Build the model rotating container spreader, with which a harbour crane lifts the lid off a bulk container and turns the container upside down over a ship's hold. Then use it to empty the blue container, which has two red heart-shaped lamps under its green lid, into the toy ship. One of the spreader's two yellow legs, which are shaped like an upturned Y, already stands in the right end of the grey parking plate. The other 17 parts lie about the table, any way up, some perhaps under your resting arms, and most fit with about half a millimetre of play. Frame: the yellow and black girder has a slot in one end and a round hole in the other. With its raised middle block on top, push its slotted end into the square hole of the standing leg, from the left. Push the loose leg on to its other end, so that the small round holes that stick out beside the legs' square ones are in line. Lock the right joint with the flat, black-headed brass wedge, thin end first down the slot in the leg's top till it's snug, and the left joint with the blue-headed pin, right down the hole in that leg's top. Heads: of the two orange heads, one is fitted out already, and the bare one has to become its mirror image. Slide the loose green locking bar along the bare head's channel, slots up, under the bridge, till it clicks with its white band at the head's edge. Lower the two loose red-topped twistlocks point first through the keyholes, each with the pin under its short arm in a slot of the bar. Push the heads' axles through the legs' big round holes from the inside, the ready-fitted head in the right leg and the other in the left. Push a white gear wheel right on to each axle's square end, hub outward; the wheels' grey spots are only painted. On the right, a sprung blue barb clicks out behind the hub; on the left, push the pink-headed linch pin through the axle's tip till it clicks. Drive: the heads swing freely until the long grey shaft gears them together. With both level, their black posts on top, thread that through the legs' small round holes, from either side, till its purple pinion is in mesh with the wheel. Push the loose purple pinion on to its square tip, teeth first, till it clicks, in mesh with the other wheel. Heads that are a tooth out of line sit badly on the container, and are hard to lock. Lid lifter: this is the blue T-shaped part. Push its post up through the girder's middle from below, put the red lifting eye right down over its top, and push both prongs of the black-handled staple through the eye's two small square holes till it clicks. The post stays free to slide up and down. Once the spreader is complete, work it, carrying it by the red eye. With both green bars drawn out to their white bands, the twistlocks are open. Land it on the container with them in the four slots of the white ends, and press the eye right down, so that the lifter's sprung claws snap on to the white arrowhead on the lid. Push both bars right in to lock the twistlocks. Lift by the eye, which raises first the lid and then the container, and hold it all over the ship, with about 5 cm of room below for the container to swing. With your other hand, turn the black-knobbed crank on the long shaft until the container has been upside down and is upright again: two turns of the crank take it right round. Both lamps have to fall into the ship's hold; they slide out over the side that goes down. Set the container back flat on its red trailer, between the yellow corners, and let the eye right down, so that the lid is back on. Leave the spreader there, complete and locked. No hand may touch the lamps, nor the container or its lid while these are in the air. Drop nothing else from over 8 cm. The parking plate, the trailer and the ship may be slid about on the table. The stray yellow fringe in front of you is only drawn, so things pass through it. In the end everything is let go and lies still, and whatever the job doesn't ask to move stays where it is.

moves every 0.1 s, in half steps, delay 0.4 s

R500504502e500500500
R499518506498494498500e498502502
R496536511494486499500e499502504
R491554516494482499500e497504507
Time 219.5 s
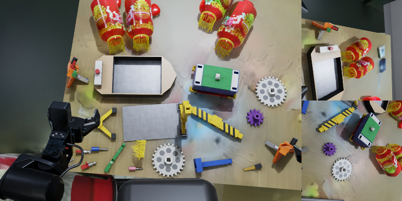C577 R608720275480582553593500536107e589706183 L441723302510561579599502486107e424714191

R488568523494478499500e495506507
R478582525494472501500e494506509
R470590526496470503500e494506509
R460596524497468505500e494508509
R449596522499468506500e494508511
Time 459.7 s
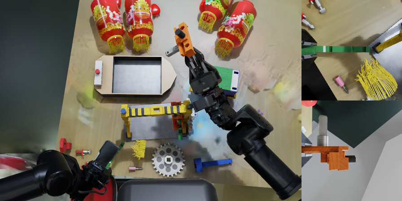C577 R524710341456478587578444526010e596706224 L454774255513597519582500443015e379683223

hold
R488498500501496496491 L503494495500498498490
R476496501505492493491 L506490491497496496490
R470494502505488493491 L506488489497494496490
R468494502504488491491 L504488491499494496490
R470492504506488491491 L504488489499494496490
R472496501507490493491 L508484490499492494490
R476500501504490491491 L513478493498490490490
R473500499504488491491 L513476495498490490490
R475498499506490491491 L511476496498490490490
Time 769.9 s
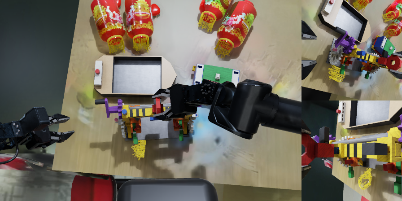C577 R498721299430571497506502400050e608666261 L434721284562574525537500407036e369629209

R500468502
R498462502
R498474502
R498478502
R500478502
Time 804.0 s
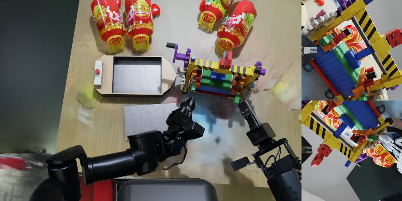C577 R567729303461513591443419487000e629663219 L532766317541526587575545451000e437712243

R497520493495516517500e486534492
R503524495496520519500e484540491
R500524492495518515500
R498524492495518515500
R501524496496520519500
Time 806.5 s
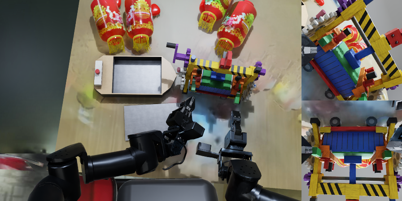C577 R570760303516525595504403525000e609697213 L532766317541526587575545451000e437711245

R503502518
R503504516
R502502512
R502500512
R502498512
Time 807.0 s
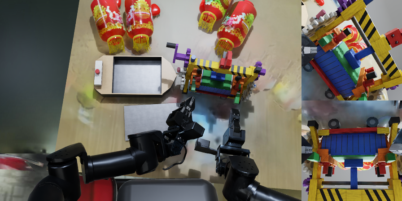C577 R570763306518526595507403525000e607699214 L532766317541526587575545451000e437711245

R502498512
R502498512
R502498512
R502498510
R502500508
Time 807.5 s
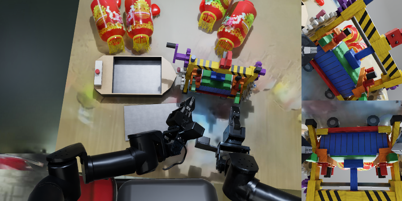C577 R570763308518526595507403525000e606700215 L532766317541526587575545451000e437711245

R503500507
R504498509
R503498507
R503498507
R504498509
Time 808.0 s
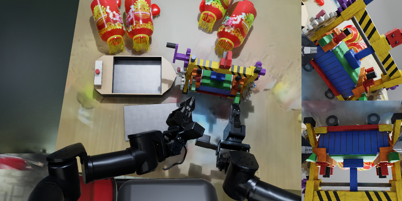C577 R571763310518526595507403525000e606700216 L532766317541526587575545451000e437711245

R502498510
R502498510
R502498510
R502498510
R502498510
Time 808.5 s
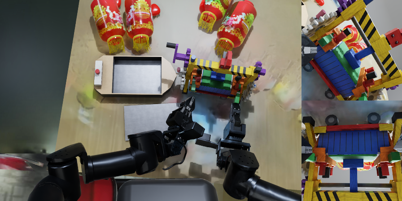C577 R571763311518526595507404525000e606700216 L532766317541526587575545451000e437711245

R502498508 Le498496509
R501498506 Le498496509
R501498504
R501498504
hold
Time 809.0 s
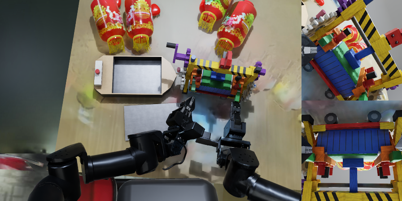C577 R571763312518526595507403525000e606700217 L532766317541526587575545451000e437711245

hold
hold
hold
hold
R500498502
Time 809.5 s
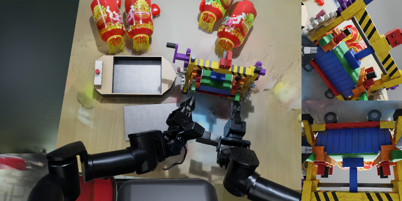C577 R571763313518526595507403525000e606700217 L532766317541526587575545451000e437711246

R501498504
R501498506
R503498507
R503500506
R503498506
R503498506
R503498506
R503498507
R503500506
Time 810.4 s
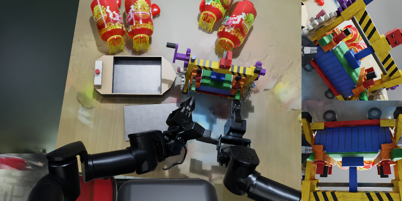C577 R572763314518526595507403525000e606700218 L532766317541526587575545451000e437711246

R501500504
hold
hold
hold
R498498492
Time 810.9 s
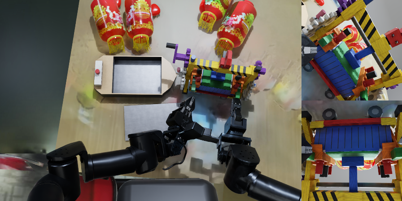C577 R572763315518526595507403525000e606700219 L532766317541526587575545451000e437711246

R496500480
R494498471500496498500
R495500466499494494500
R495494466502488489540
R495492466503482485540
R499496474502486487540
R498490480503482485540
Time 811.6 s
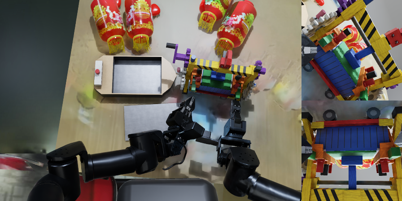C577 R571762313517525595506403524000e607699218 L532766317541526587575545451000e437711246

R495478483506476480530
R499488486503484485518
R498490488503482485506
R496480491506476478500
R500480492505472475500
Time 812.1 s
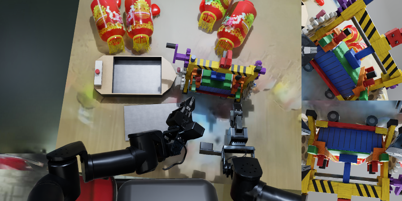C577 R570758307506519598490402520058e611695217 L532766317541526587575545451000e437711246

R499478494505472475500
R500478498507472474500
R502478500507472474500
R502480502507472474500
R502478502507472474500
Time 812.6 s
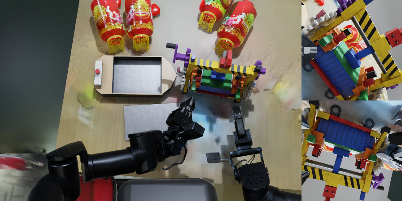C577 R568753305489515598470405511069e617687218 L532766317541526587575545451000e437711246

R503478504507472474500
R503478506507472474500
R504478509507474474500
R504476509507474474500
R504476509508472476500
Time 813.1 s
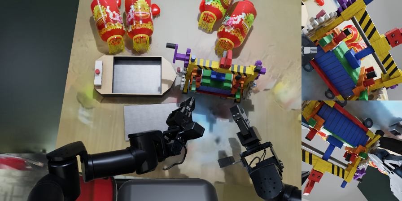C577 R566747306466513593449414493069e622678221 L532766317541526587575545451000e437711246

R504476511508472476500
R505474513507474474500
R505472517509474474500
R506470519510474476500
R504472520510474476500
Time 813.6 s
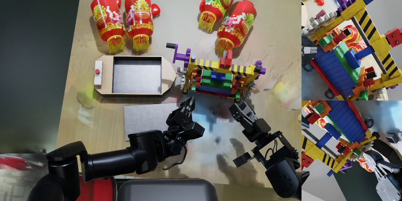C577 R565742307446516583437428473069e627669221 L532766317541526587575545451000e437711246

R502470520510474476500
R502470520510474476500
R505478515507484484500
R503480518506484487500
R498482513506478480500
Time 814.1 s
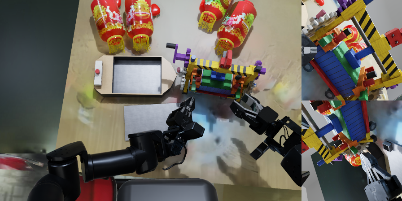C577 R564737310433524570432443454069e629661222 L532766317541526587575545451000e437711246

R503478518508484486500
R503478518506484487500
R499484516506478480500
R499478518508484486500
R499478518506484487500
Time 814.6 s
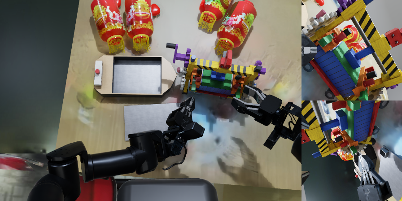C577 R564731314424533557435459437069e630657223 L532766317541526587575545451000e437711246

R497482515504478481500
R500478520508484486500
R498478523508484486500
R498486519505480483500
R496478523508482486500
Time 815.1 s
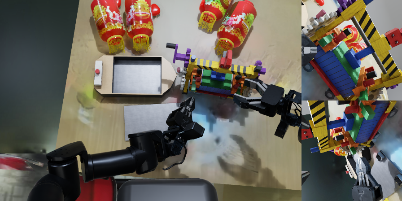C577 R564728316421542545441470425069e630656225 L532766317541526587575545451000e437711246

R498478523508484486500
R498482521505482483500
R496480523505482485500
R495478525508482486500
R497482525506482487500
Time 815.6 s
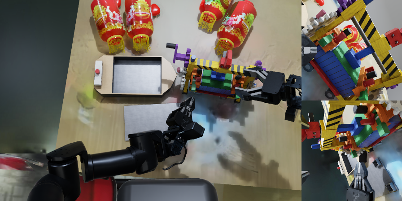C577 R563724321421551534451482415069e629655229 L532766317541526587575545451000e437711246

R497480527506482487500
R498486521504490491500e491512518
R497490517503494493500e492512512
R498500509501492494500
R498500509501490494500
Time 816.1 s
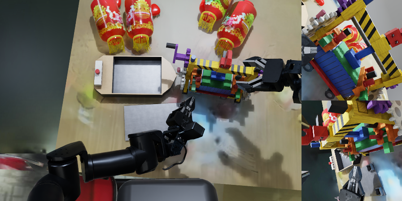C577 R563720325424560525463491408069e627656235 L532766317541526587575545451000e437711246

R498494513501492494500
R498492513503494493500
R498494513503494495500
R500496508501494496500
R499498506
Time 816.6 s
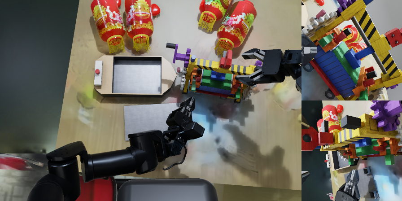C577 R563718330427565519471496404069e625658240 L532766317541526587575545451000e437711246

R499498504
R501500504500498498500
R501500504499496496500
R501500506
R499500504502498498500
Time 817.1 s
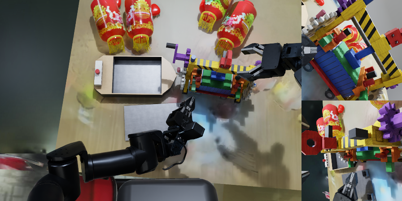C577 R562716332428567518475499403069e623658242 L532766317541526587575545451000e437711246

R501502504502496498500
R498502502
R499502504500498498500
R500502502
R501502504500496498500
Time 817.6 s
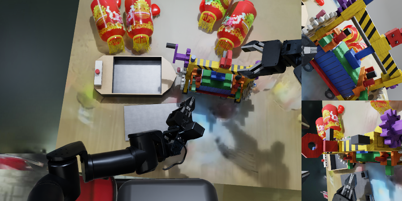C577 R562715334429569517477500403069e622658244 L532766317541526587575545451000e437711246

R501502504
R499500504499498496500
R498502502
R498502502500496498500
hold
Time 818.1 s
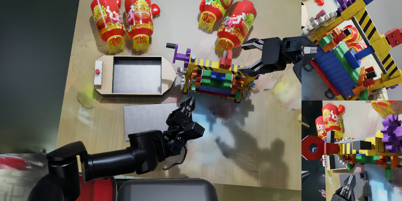C577 R562715336430570515480501402069e622658246 L532766317541526587575545451000e437711246

hold
R499502496
R499504496
hold
hold
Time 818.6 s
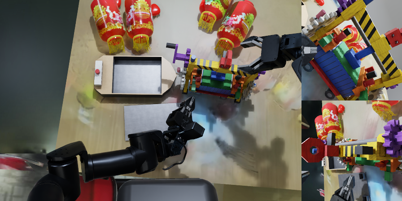C577 R562715337431571514481502402069e621658247 L532766317541526587575545451000e437711246

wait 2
R494508499
R488512502498502500500
R482516503496502501500
R482514503
R484514503496500501500
R488512502
R492508502
R494508501
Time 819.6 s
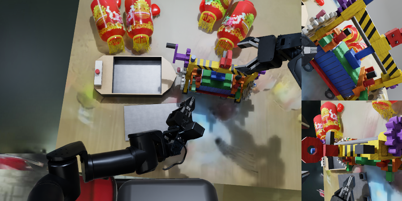C577 R560717337431571514481500402069e620659249 L532766317541526587575545451000e437711246

R494510501
R492512500
R492512500
R494510499
R496508499
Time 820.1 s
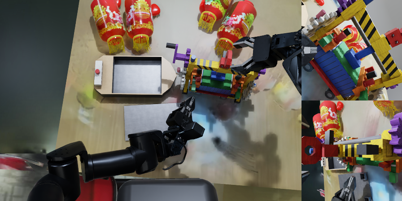C577 R557718338431571513481499402069e618660250 L532766317541526587575545451000e437711246

R496508501
R496508501
R496508501
R496508501
R496508499
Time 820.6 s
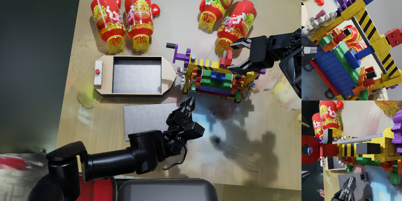C577 R556720338431571513481499402069e618661251 L532766317541526587575545451000e437711246

R496508499
R496508499
R496508501
R496508501
R496508501
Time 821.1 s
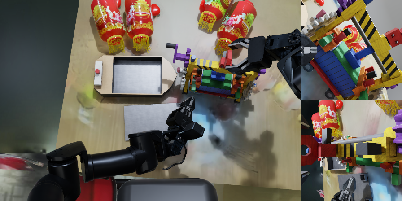C577 R555721338431571513481499402069e617662251 L532766317541526587575545451000e437711246

R496508499
R498506498
R498504498498500498460
R498504500498500498460
R498500500500500500460
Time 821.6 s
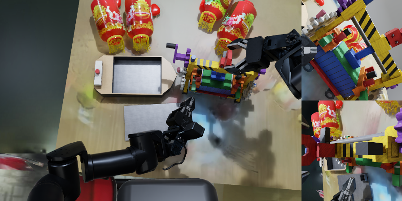C577 R554722339431571513481499402069e617662252 L532766317541526587575545451000e437711246

R500500500500500500460
R500500500500500500460
R500500500500500500460
hold
hold
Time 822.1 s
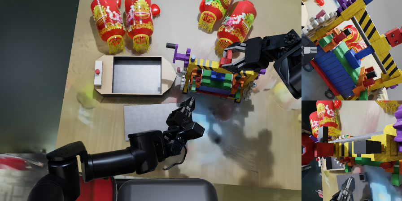C577 R554723338431572512481498402050e616662252 L532766317541526587575545451000e437711246

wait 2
R500488500
R500476500
R498466500
R498474502
R499474504
R500470502
R500462502
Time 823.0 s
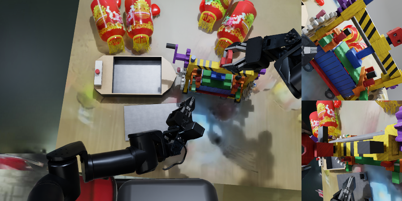C577 R554722338432572512481498402050e617662252 L532766317541526587575545451000e437711246

R501472504
R499474504
R500470502
R498462502
R500474502
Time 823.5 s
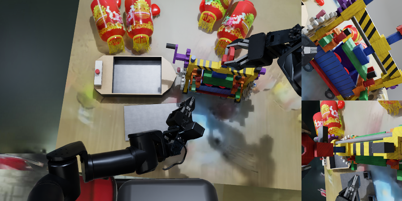C577 R554716338432572512481498402050e618660252 L532766317541526587575545451000e437711246

R498478502
R500480502
R500476502
R500476502
R499470504
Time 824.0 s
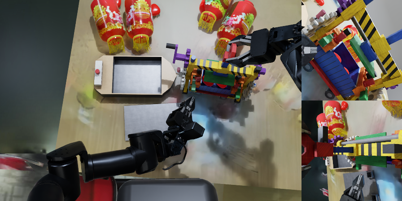C577 R554710338432572512481498402050e618658252 L532766317541526587575545451000e437711246

R497466505
R495462507
R495460507
R496456509505500503490
R498452509505500503490
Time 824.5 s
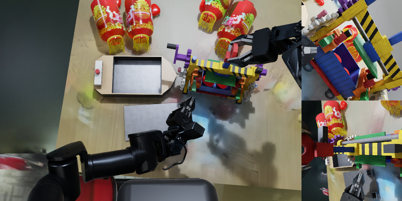C577 R554708337432573511480497402050e618657252 L532766317541526587575545451000e437711246

R496450509507500503490
R495450507507498503490
R495462507505498503490
R498472509
R497478507
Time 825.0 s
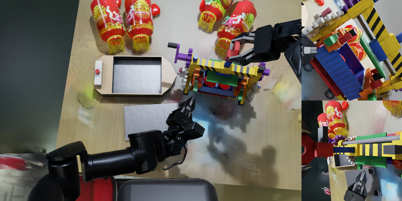C577 R554704337433573511480496402050e619655252 L532766317541526587575545451000e437711246

R495478507
R495478507
R495478507
R495478507
R495478507
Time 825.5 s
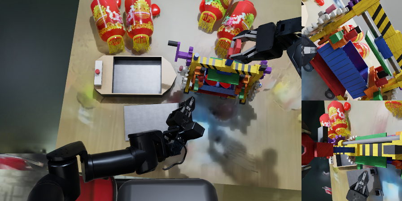C577 R554701337432573511481496402050e619654252 L532766317541526587575545451000e437711246

R495482505
R496488503
R498494500
R498496500
R498496500
R498496500
hold
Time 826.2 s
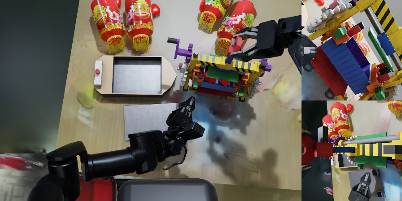C577 R554699338432572512481498402050e619654252 L532766317541526587575545451000e436710246

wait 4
L491496496496502501500
L480492494494504501500
L474488493496504501500
L476488494496504501500
R496498501 L478488492494504501500
R490498502 L476486492
R488496502 L476486492496502501500
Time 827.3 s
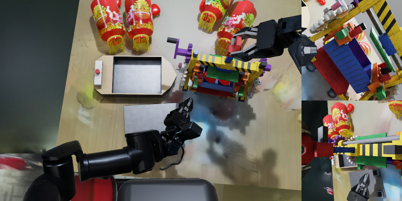C577 R554698338431572512481498402050e619653252 L529765316543529586574544449000e433710246

R488496502 L474486493494504501500
R488496502 L474484493494504499500
R488496502 L473484495496504501500
R488496502500498500490 L476486492496504501500
R490496502 L481490496
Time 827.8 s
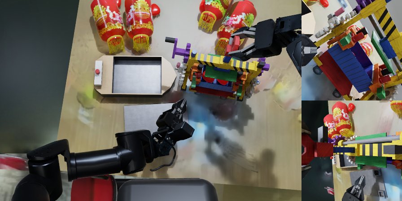C577 R552698338431572512481498402050e618653253 L523762314545533583572543445000e424708247

R489498504 L480490494496502501500
R487498505 L478488492494504501500
R485496505 L474484493494504501500
R484494503502498500490 L473486495494504501500
R482494503 L475486495e469490488
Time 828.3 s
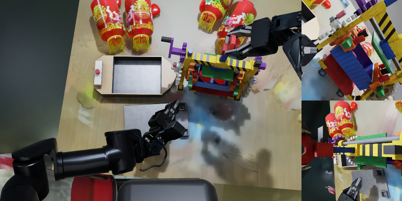C577 R549696339431572511482498402050e617653254 L517759312547536581570541441000e416704247

R482496503 L475486495496502501500e471490487
R482496503 L475488488494502499500
R486496503 L480490492496502501500
R486496503 L478490494496504501500
R484496503500498500490 L478488494494504501500
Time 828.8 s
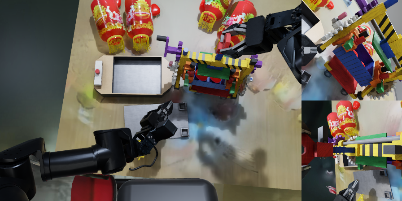C577 R546695339431572511483498401050e616653256 L511756310549540578568539437000e409701246

R480496504 L473486495496502501500
R481496506 L476484492496504501500
R483496505 L474486493494504501500
R483496505500498500490 L475484495
R481496506 L475484495496504501500
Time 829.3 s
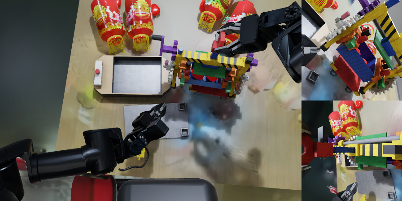C577 R542694340431571510484499401050e615653258 L505754308550544574566536434000e402698244

R485498505 L480490492496504501500
R486500503 L477488496496502501500
R485500505 L478488492494502501500
R480498504 L475484495496504501500
R480496504500498500490 L475484495496504501500
